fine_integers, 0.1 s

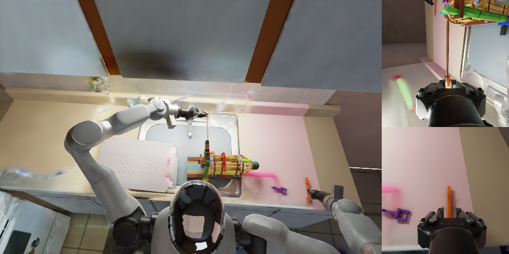R 280 -621 37, 53 -2 -84, -4 -100 0, 27. L 584 -37 248, 28 -83 -48, -3 49 -87, 13. Camera -95 11 1228, 52 3 -85, 6 -100 1
27955,-62115,3663,30039,-668,8709,2730,58447,-3652,24806,-2473,25068,-14540,1275

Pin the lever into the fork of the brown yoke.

28524,-62202,2753,30013,-640,8680,2652,58436,-3655,24792,-2464,25067,-14530,0
